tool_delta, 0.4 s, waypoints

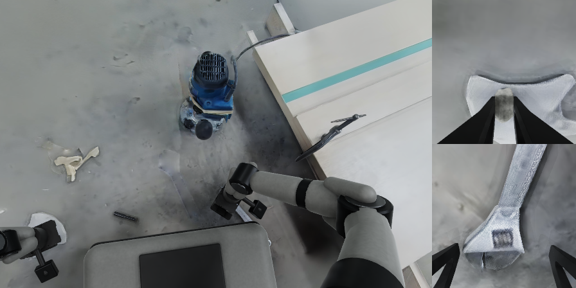R 161 949 122, 1 100 -4, -53 -3 -85, 90. L -366 957 -3, 0 100 0, -90 0 -44, 17. Camera 978, 12 94 30, 99 -13 0

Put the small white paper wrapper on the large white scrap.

R490491504502497499499 L500500500499500500496
